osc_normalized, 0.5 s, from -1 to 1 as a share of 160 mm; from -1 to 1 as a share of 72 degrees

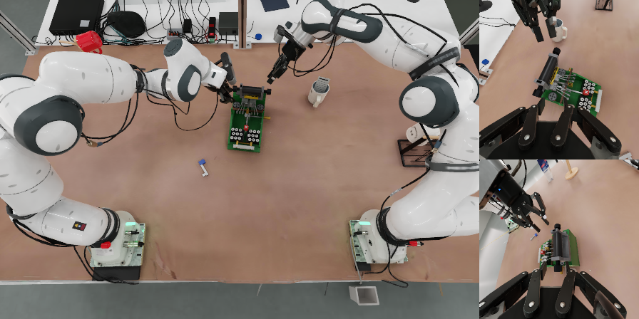R 587 -104 215, -33 55 -77, 88 -12 -47, 46. L 525 62 187, 13 -46 -88, -98 -22 -3, 46. Camera -88 20 1054, 35 1 -94, 0 -100 -1

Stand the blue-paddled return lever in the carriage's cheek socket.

[0.001, -0.001, 0.000, -0.001, 0.003, -0.001, -0.03, -0.625, 0.349, -0.380, 0.084, 0.312, 0.641, -0.05]
